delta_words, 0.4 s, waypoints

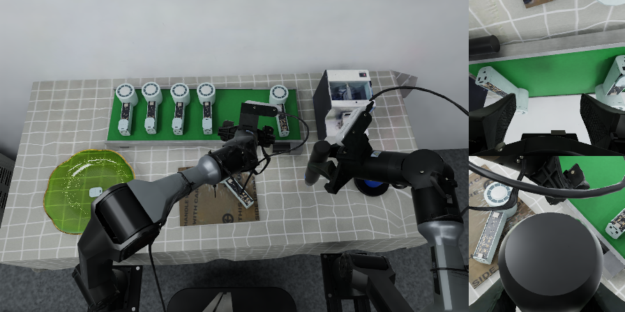R 192 612 247, -57 72 39, 58 2 81, 37. L 48 736 384, 11 75 65, -99 0 16, 79. Camera 857, 1 92 38, 100 -1 0

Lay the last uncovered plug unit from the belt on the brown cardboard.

R right 0 tipaway 0 close 37 L right 71 up 19 away 95 tipaway 6 cw 28 tipright 2 open 1
